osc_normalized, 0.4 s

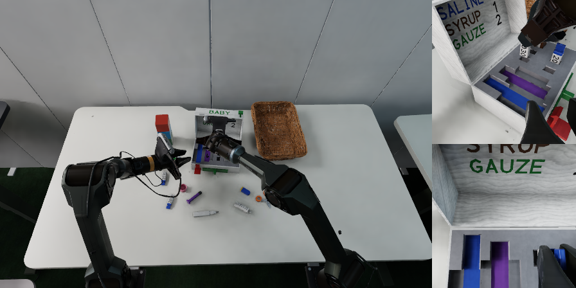R 490 6 97, 57 -7 -82, -12 -99 1, 10. L 416 137 114, 44 -79 -42, -87 -49 0, 29. Camera -89 43 963, 55 -2 -84, -2 -100 1

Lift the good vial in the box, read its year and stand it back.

[0.007, -0.005, 0.001, -0.001, 0.001, -0.011, 1.00, 0.000, 0.000, 0.000, 0.000, 0.000, 0.000, 0.39]
